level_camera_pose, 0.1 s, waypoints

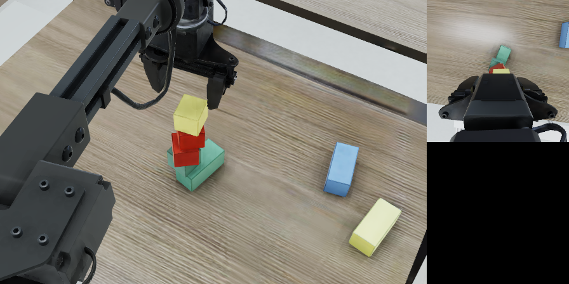R -26 419 376, -1 100 2, 93 2 -36, 51. Camera 589, 0 81 59, 100 0 0
R493605344499600502593502464051

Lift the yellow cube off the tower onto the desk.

R494608343499600501593501464051
